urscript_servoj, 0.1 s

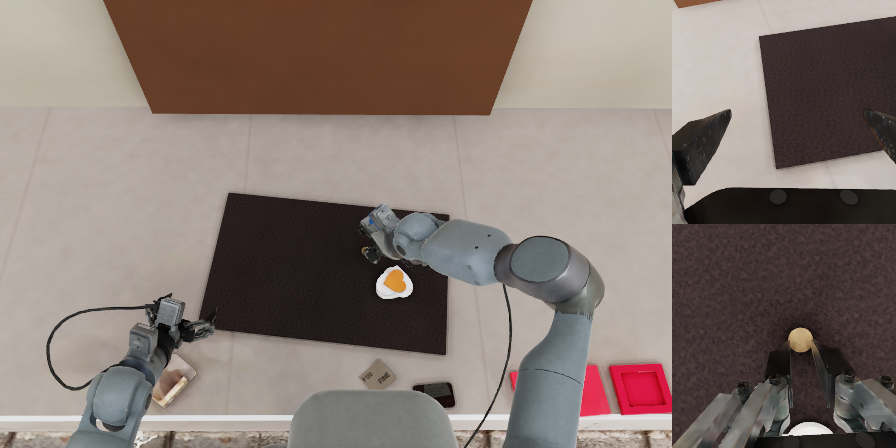R joints 28 73 -106 69 110 -23 -1, 619 -44 30, 30 29 -91, 69 -72 0, 19. L joints 105 -45 -58 -127 -44 35 7, 422 337 191, 79 -20 -58, -26 -96 -3, 101. Camera -7 32 1353, 47 0 -88, 1 -100 0
servoj([0.4945, 1.2707, -1.8477, 1.1989, 1.9174, -0.3999, -0.0111]) # right
rq_move(208) # right
servoj([1.8406, -0.7783, -1.0112, -2.2121, -0.7744, 0.6177, 0.1268]) # left
rq_move(0) # left

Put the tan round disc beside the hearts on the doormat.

servoj([0.4876, 1.2718, -1.8506, 1.1886, 1.9125, -0.3962, -0.0181]) # right
rq_move(177) # right
